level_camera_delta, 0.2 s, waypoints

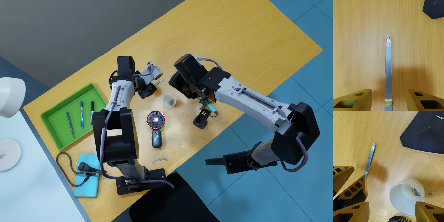R 40 743 302, -35 88 32, 79 46 -41, 40. L -80 826 340, 42 84 34, 63 0 -78, 29. Camera 868, -1 97 26, 100 1 0

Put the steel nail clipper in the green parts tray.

R500499500500500500501 L506524504497499501501
